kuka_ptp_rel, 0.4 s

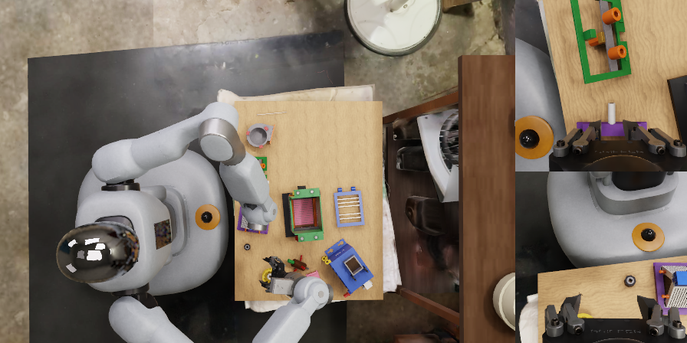R joints 53 53 -107 92 36 43 -76, 367 -182 165, -43 12 -90, 25 97 0, 70. L joints -57 -81 111 -107 105 -34 -27, 372 27 73, -1 -1 -100, 97 -26 0, 28. Camera 343 132 1992, 2 1 -100, 99 -12 2

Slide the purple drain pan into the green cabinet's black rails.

R: GRIP(69.6)
L: PTP_REL {A1 1.00, A2 -0.09, A3 0.37, A4 0.16, A5 0.18, A6 0.25, A7 1.04}
L: GRIP(26.9)
